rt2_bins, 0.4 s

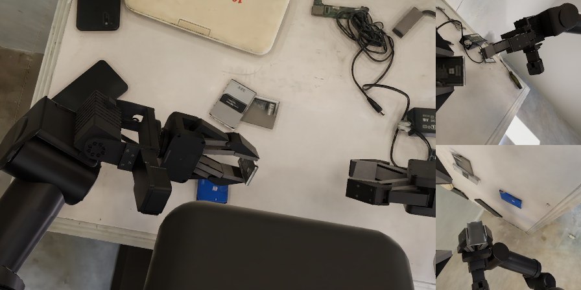R 258 -149 134, 0 96 -26, -50 23 84, 75. L 250 9 130, 0 -93 -37, -73 25 -64, 34. Camera 126 47 853, 20 0 -98, 18 -98 3

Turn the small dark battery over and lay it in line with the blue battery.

0 132 89 122 89 130 128 74 127 119 121 164 110 117 210
